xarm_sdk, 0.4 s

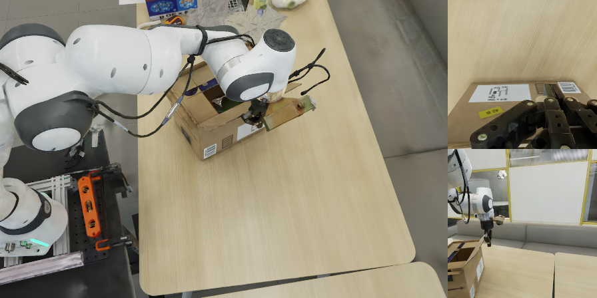R 671 111 305, -2 1 -100, -96 -29 2, 0. Camera 439 -392 1206, 11 44 -89, 97 -23 1
arm.set_servo_cartesian([670.6, 111.1, 305.0, 179.0, 0.8, -73.2])
arm.set_gripper_position(0)

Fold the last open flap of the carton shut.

arm.set_servo_cartesian([653.6, 161.3, 327.0, 180.0, -0.2, -73.1])
